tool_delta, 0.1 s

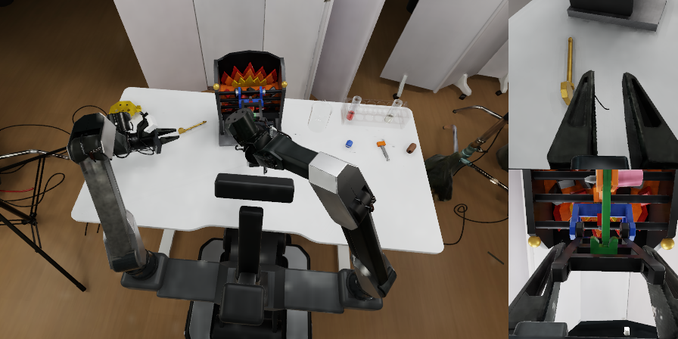R 1 659 543, -4 44 90, -100 -1 -5, 60. L -277 828 622, 84 30 46, 44 11 -89, 23. Camera 902, 1 87 50, 100 -1 0

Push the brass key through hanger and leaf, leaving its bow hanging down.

R500500500500500500459 L478480506502496493499
